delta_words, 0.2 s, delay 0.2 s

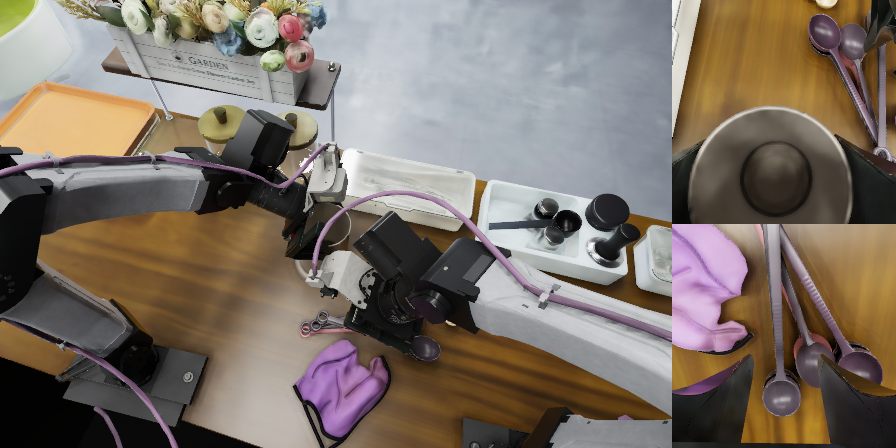R 80 626 197, -34 93 13, 33 -1 95, 48. L 2 584 335, 87 47 -17, -18 -3 -98, 82. Camera 694, 0 85 52, 100 0 0

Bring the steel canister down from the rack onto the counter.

R left 1 down 2 near 3 tipnear 1 ccw 1 close 1 L right 5 up 10 near 4 tipaway 1 cw 2 tipright 2 close 16
